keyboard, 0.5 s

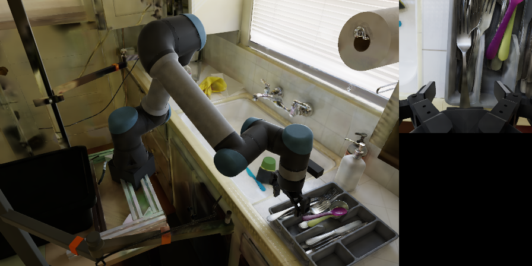R 282 682 560, 10 99 6, 50 0 -87, 85. Camera 942, 0 58 81, 100 0 0

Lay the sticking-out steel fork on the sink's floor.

> f4 x40
